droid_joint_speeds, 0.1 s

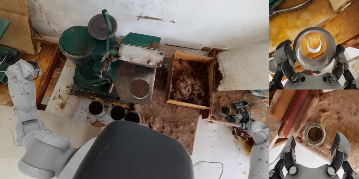R joints -58 -22 62 -68 -31 -49 37, 469 -482 87, 47 39 -79, 64 -77 0, 94. L joints 91 -50 -127 -78 54 31 -62, 276 769 89, 22 54 -81, 93 -37 0, 99. Camera 184 12 988, 22 9 -97, 36 -93 0

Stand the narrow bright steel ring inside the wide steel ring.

[0.04, -0.12, -0.03, 0.13, -0.17, -0.04, -0.09, 0.21, -0.06, -0.08, 0.06, 0.16, -0.01, -0.07, 0.18, 0.35]
